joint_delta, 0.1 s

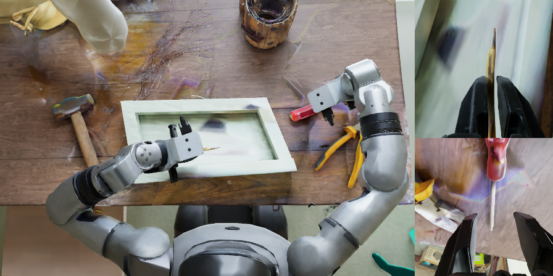R joints -84 -58 81 44 -2 -16 74, 346 -267 65, 6 -16 -99, 92 38 -1, 34. L joints -49 74 -23 -42 -70 70 -28, 205 75 104, 13 -57 -81, -97 -25 1, 8. Camera 145 -1 858, 12 6 -99, 2 -100 -6

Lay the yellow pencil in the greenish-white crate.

R512526504540497488488499 L502487478509532494496492
